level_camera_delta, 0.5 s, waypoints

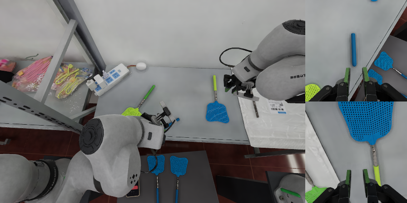R 352 593 330, -2 100 3, -96 -3 27, 27. L 14 572 142, 43 87 26, 52 0 -85, 27. Camera 654, -3 91 42, 100 3 0

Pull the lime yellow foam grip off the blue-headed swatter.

R455502503497482497501 L500500500500500500499
